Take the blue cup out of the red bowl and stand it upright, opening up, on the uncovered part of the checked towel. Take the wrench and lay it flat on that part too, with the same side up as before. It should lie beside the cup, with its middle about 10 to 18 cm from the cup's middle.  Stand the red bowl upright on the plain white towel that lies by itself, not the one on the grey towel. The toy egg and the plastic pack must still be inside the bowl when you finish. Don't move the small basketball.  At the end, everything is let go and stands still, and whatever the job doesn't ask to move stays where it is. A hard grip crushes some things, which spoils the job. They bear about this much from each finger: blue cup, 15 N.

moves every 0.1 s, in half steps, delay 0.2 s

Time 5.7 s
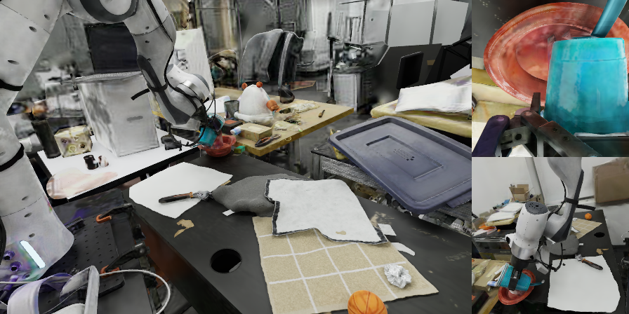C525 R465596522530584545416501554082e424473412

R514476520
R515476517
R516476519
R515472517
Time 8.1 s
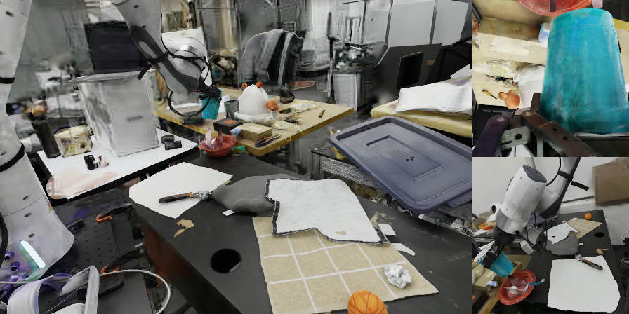C525 R469563530539570560416500555082e416461406

hold
hold
hold
hold
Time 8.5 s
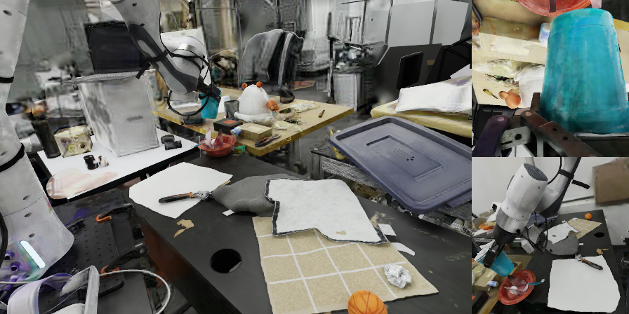C525 R469562529539570560416500555082e415460406

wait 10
R513502487500506500500
R525502471500512500500
R551502437500524500500
R573500406500534500500
R590496373500546500500
R600490351499554498500
R602484338499558498500
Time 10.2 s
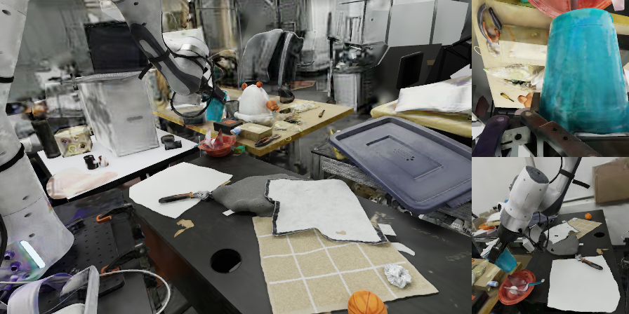C525 R479564521546570554424499565082e416459403

R599484333499558498500
R593484331500560500500
R590488329498562501500
R584492328500562500500
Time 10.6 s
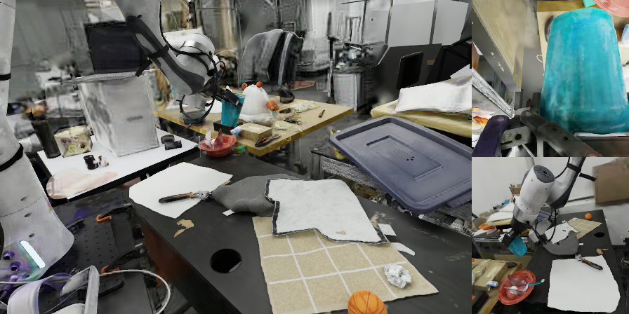C525 R494564502559570541442500582082e415456398

R579494326499562498500
R573498325500562496500
R569498325500562496500
R563500324499560494500
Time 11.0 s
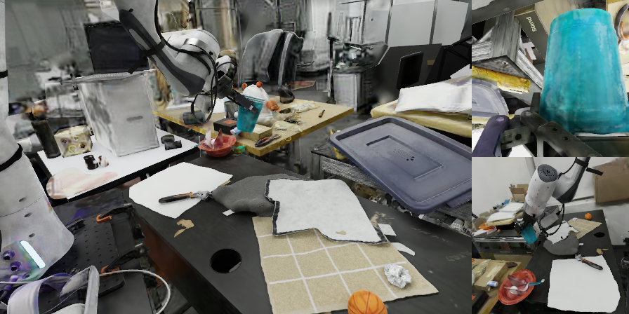C525 R510564479569569522469501595082e414452393

R558502322499560494500
R552504321498560492500
R547504319498558489500
R541506318497558488500
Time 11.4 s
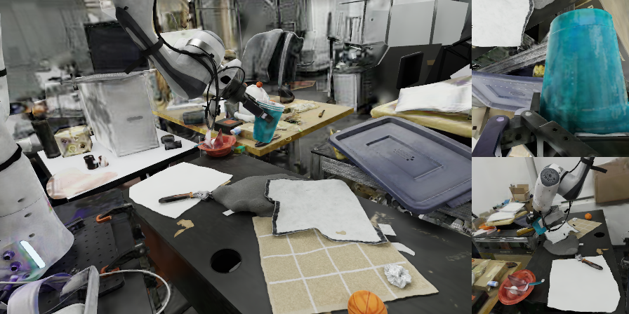C525 R523565454575566499498503600082e414451389

R537508318496558486500
R532510318495558484500
R528514319497558483500
R525520321496558481500
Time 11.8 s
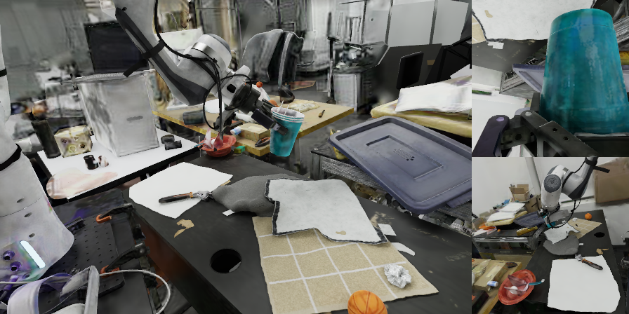C525 R532565427577559476527504596082e415451387

R523524322494558482500
R523528322494556482500
R527530324494556482500
R532532330494552482500
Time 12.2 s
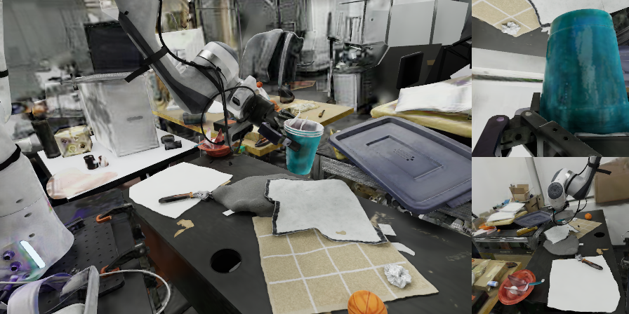C525 R538567396572549450556502583082e419453386

R538534336495550484500
R542544347497540488500
R546552357498532489500
R547560370499524494500
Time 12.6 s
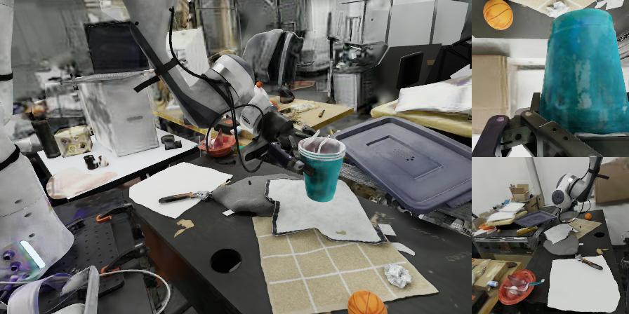C525 R542569373563541434573499569082e424457385

R549564383500516496500
R547558410499508498500
R544552432
R532538463
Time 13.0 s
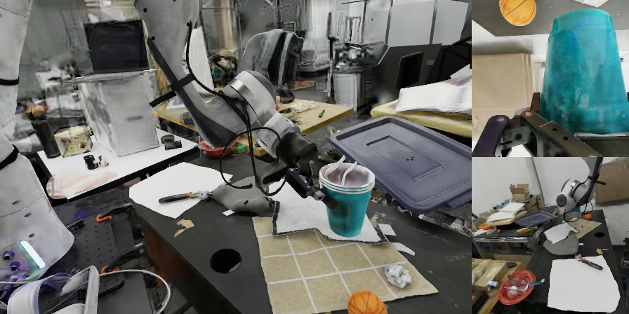C525 R548576351555538425581497558082e433464383

R521526485
R513518499
R511514503
R507510500
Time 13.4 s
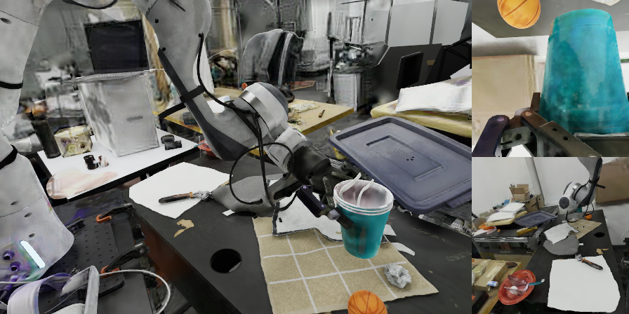C525 R552580346554537425582497558082e437468382

R503508498
R499506498
hold
hold
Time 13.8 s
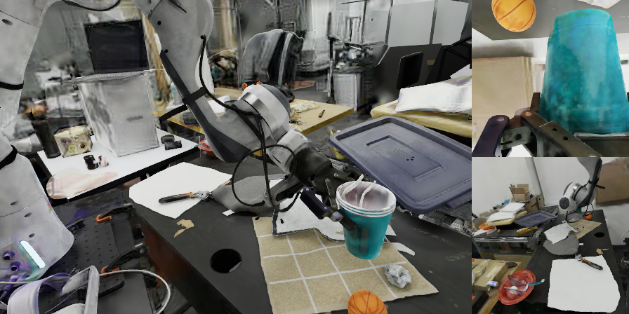C525 R553581346555538426581497559082e438469382

hold
hold
hold
hold
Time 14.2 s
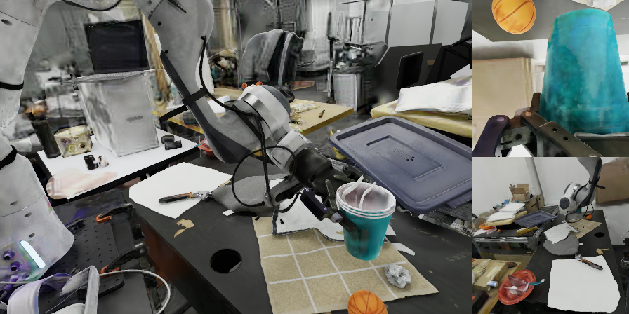C525 R553582346555538426581497559082e438470382

hold
R498516501
R497534502
R496556505
R496572505501500502500
R500574504
R505568504
R508558502
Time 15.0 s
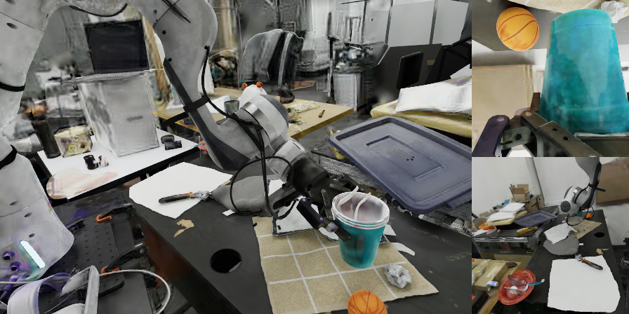C525 R551589347555539426581497558082e440472383

R510550501
R508542505
R505534509
R504522507
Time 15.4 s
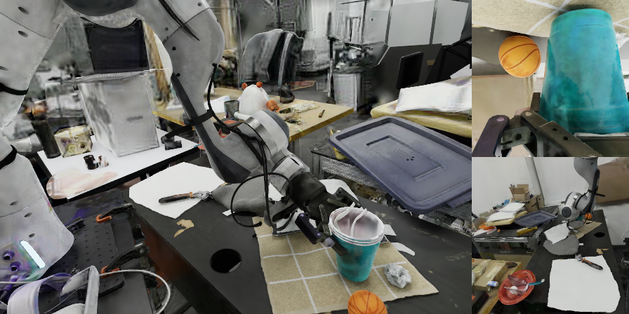C525 R550598347555540426581497558082e444478384

R505512504
R505504501497500499505
R505500501497500499505
hold
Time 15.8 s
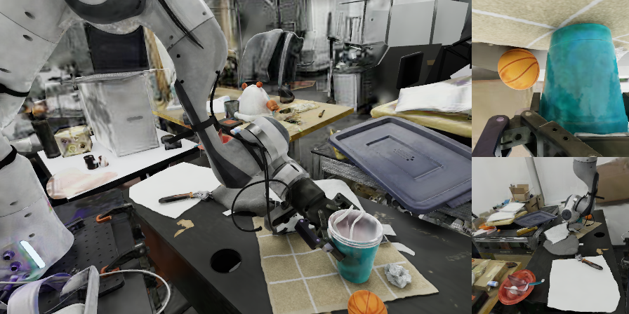C525 R550601348555540427581497559083e445480385

hold
hold
hold
hold
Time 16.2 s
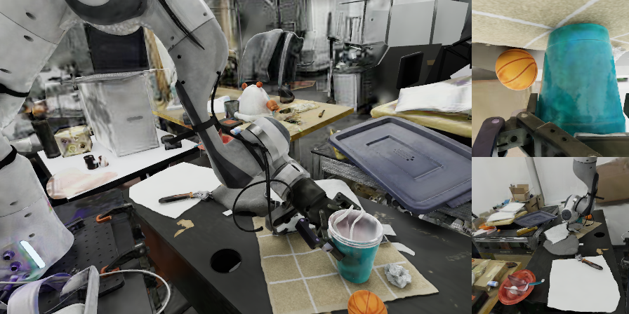C525 R551601348555540427581497559088e445481385

hold
hold
hold
hold
